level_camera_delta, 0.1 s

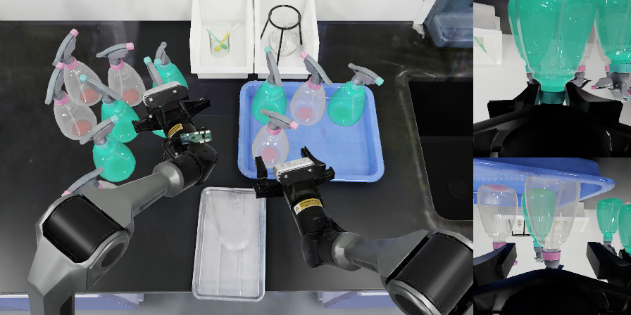R 103 740 357, -24 30 92, -97 1 -26, 86. L -156 694 489, -40 27 88, -91 0 -41, 31. Camera 860, 1 90 44, 100 -1 0

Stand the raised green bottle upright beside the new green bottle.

R500500500500500500501 L499502499500499500469
